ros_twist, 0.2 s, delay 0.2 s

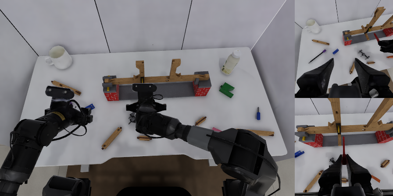R 310 42 157, 62 2 -78, 2 -100 0, 10. L 239 267 247, 60 -10 -80, -16 -99 0, 59. Camera -5 23 834, 44 2 -90, 1 -100 -2

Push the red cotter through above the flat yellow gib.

right_twist: {linear: {x: 0.002, y: 0.019, z: -0.001}, angular: {x: -0.02, y: -0.02, z: 0.02}}
right_gripper: {position: 0.000}
left_twist: {linear: {x: 0.000, y: 0.000, z: 0.000}, angular: {x: 0.00, y: 0.00, z: 0.00}}
left_gripper: {position: 0.060}
